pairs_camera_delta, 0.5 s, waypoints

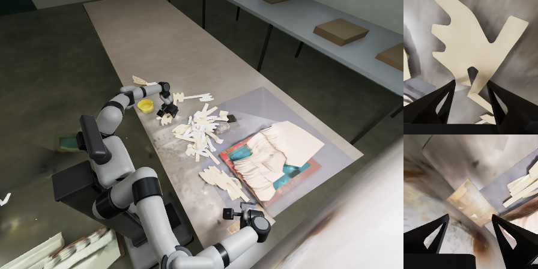R 195 394 843, -2 61 80, 14 -79 60, 89. L -230 -148 1392, -4 57 82, -80 -51 31, 64. Camera 1046, 1 -61 -80

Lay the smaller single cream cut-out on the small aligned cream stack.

R: position x=+0 y=+0 z=+0 rotation rx=-0.1 ry=+0.1 rz=+0.1 | L: position x=+17 y=+13 z=-42 rotation rx=-1.2 ry=+10.8 rz=+9.8 grip=-5
